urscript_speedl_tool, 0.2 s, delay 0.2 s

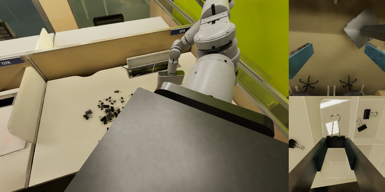R 153 757 609, 0 100 0, 100 0 6, 30. L -557 461 -242, 5 100 3, 93 -6 36, 94. Base. Head -63 52. Camera 861, -1 80 61, 100 2 0

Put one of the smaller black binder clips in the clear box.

speedl(in_tool([0.007, -0.023, 0.016, 0.05, 0.03, -0.03]), a=5) # right
rq_move(204) # right
speedl(in_tool([0.000, 0.000, 0.000, 0.00, 0.00, 0.00]), a=5) # left
rq_move(0) # left
set_base([0.000, 0.000, 0.00])
set_head([0.00, 0.00])
